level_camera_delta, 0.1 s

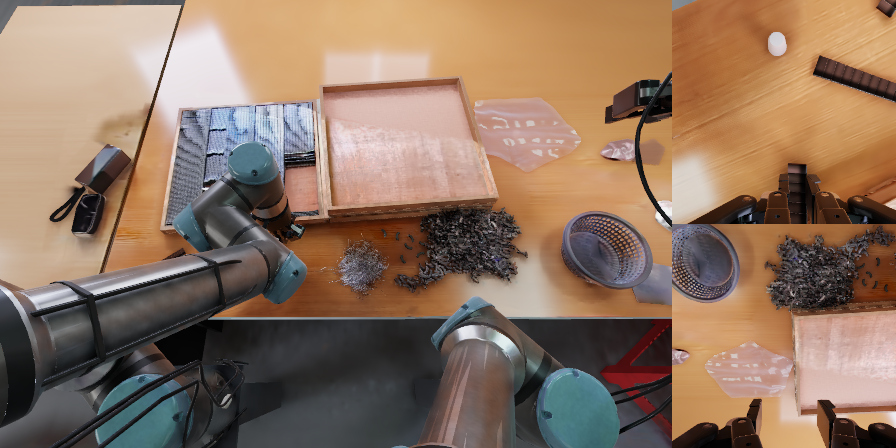R 392 360 324, 1 88 47, -100 1 1, 48. L -142 765 317, 0 100 0, -92 0 40, 17. Camera 787, -1 91 42, 100 2 0

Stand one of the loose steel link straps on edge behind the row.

R500500500500500500499 L500453502498501496483
